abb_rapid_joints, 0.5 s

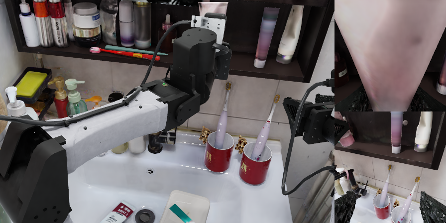R joints -28 49 55 -15 -53 -6, 294 -191 378, 90 42 -10, 42 -91 -4, 72. L joints -36 80 73 10 -31 1, 412 2 427, 99 -9 5, -9 -100 1, 44. Camera -252 0 717, 80 11 -59, 16 -99 3
T_ROB_R: MoveAbsJ [-27.9,49.2,54.7,-15.4,-52.6,-5.9], vmax, fine, tool0;
T_ROB_R: g_MoveTo 71.6;
T_ROB_L: MoveAbsJ [-35.5,79.9,72.8,10.5,-30.8,1.2], vmax, fine, tool0;
T_ROB_L: g_MoveTo 44.0;

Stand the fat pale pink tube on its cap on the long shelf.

T_ROB_R: MoveAbsJ [-28.5,48.4,54.2,-13.7,-50.9,-6.7], vmax, fine, tool0;
T_ROB_R: g_MoveTo 71.8;
T_ROB_L: MoveAbsJ [-35.5,80.1,72.9,10.0,-30.9,0.9], vmax, fine, tool0;
T_ROB_L: g_MoveTo 38.9;
